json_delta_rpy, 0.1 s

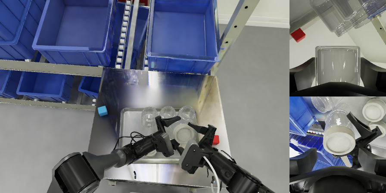R 249 -79 216, 65 45 -60, -75 33 -57, 85. L 309 -70 138, 53 -85 -6, 70 39 61, 74. Camera 73 58 819, 48 3 -88, 7 -100 1

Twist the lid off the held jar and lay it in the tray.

{"left": {"position": {"x": -0.1, "y": -0.4, "z": 0.3}, "grip": 0.67}}
